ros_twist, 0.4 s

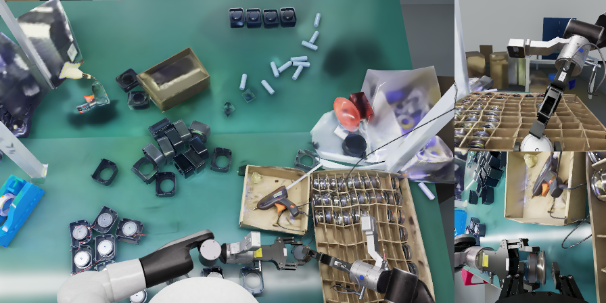R 289 -290 134, 46 65 -61, -4 -67 -74, 39. L 292 -254 119, -1 -100 -10, -100 0 5, 49. Camera 76 -25 1269, 43 -3 -90, -3 -100 2

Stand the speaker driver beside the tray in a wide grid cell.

right_twist: {linear: {x: 0.006, y: 0.011, z: -0.009}, angular: {x: 0.00, y: 0.00, z: 0.00}}
right_gripper: {position: 0.037}
left_twist: {linear: {x: 0.000, y: 0.000, z: 0.000}, angular: {x: 0.00, y: 0.00, z: 0.00}}
left_gripper: {position: 0.029}
